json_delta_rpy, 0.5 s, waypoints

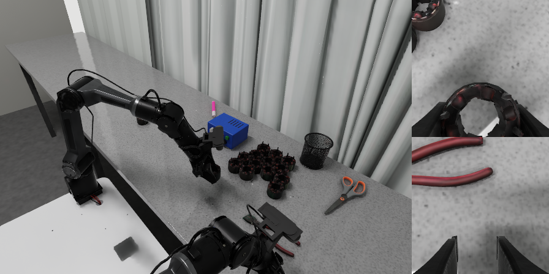R 186 -325 62, 53 -7 -85, -9 -100 3, 28. L 271 -53 81, 35 -34 -87, -71 -70 -1, 45. Camera -119 -447 626, 54 59 -60, 74 -68 1

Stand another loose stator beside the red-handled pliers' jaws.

{"right": {"position": {"x": 2.7, "y": 2.8, "z": -9.1}, "rotation": {"roll": 1.2, "pitch": 1.6, "yaw": 0.0}}, "left": {"position": {"x": -11.6, "y": -96.5, "z": -22.0}, "rotation": {"roll": -0.4, "pitch": -0.1, "yaw": -14.9}, "grip": 0.30}}
